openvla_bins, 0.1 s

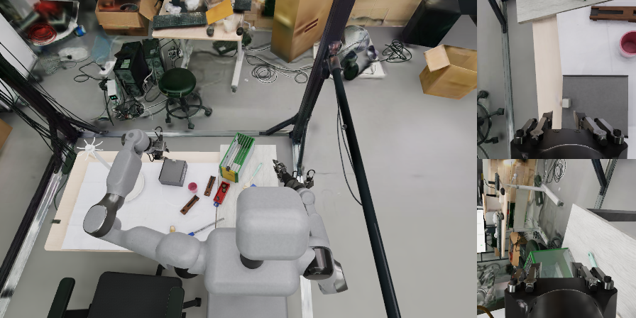R 187 24 1351, -35 -51 79, 19 78 59, 44. L -377 -20 1367, 18 20 96, -8 98 -19, 32. Camera 1365, -1 -47 -88

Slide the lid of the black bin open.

128 128 128 128 128 128 129 128 129 131 128 128 128 93
